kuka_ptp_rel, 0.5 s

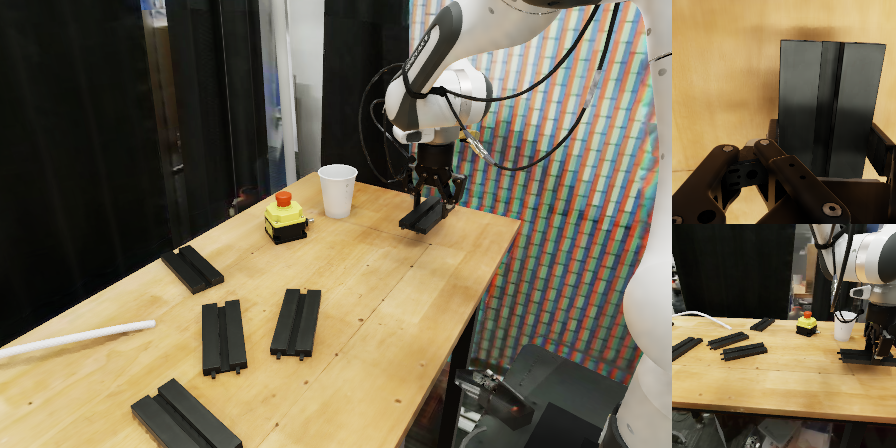R joints -22 26 -15 -112 7 137 -134, 498 -374 53, -1 -3 -100, -100 -8 2, 64. Camera 66 455 508, 57 -67 -47, -76 -65 0

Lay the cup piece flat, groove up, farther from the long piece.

PTP_REL {A1 -1.73, A2 4.89, A3 1.08, A4 4.70, A5 0.68, A6 0.11, A7 -0.25}
GRIP(44.3)
